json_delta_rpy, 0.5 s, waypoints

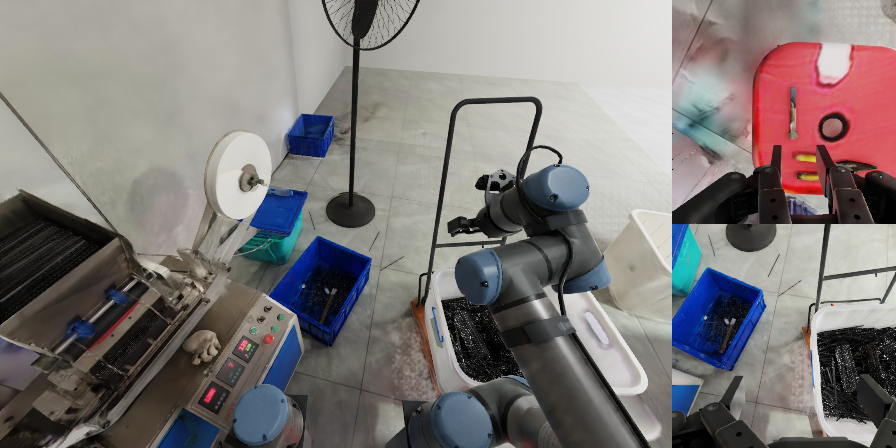R 376 -281 1113, 48 0 -88, -1 -100 -1, 87. L -328 -287 471, 0 0 -100, 37 -93 0, 29. Camera -118 43 1648, 69 4 -72, 5 -100 -1

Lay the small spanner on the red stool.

{"left": {"position": {"x": 0.2, "y": 0.5, "z": 14.7}}}
